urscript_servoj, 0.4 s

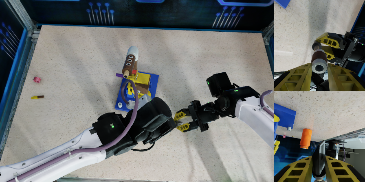R joints 15 94 61 -53 -51 85, 248 -104 124, -16 77 -62, -94 -31 -15, 18. L joints -58 87 73 -35 2 -89, 217 -51 198, 32 -56 -76, 38 -66 65, 23. Camera 34 34 826, 43 1 -90, 4 -100 1
servoj([0.2698, 1.6333, 1.0684, -0.9193, -0.8860, 1.4871]) # right
rq_move(206) # right
servoj([-1.0083, 1.5133, 1.2665, -0.6055, 0.0283, -1.5473]) # left
rq_move(192) # left

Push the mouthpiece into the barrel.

servoj([0.2797, 1.5892, 1.0782, -0.9376, -0.8808, 1.5179]) # right
rq_move(255) # right
servoj([-1.0083, 1.5133, 1.2665, -0.6055, 0.0283, -1.5444]) # left
rq_move(255) # left
